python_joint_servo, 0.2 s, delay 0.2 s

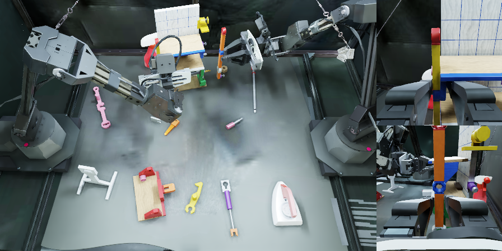R joints -64 27 29 102 82 -147, 267 -93 148, -22 97 1, 97 22 0, 14. L joints 2 30 15 82 97 -135, 224 108 177, 98 22 0, 22 -98 -1, 17. Camera -428 0 810, 54 2 -84, 2 -100 -1
right.servo_j([-1.109, 0.465, 0.506, 1.781, 1.431, -2.559])
right.gripper.move(0.014)
left.servo_j([0.032, 0.518, 0.268, 1.425, 1.700, -2.358])
left.gripper.move(0.017)

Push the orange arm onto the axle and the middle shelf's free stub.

right.servo_j([-1.078, 0.493, 0.469, 1.797, 1.415, -2.563])
right.gripper.move(0.000)
left.servo_j([0.032, 0.516, 0.271, 1.428, 1.697, -2.358])
left.gripper.move(0.000)
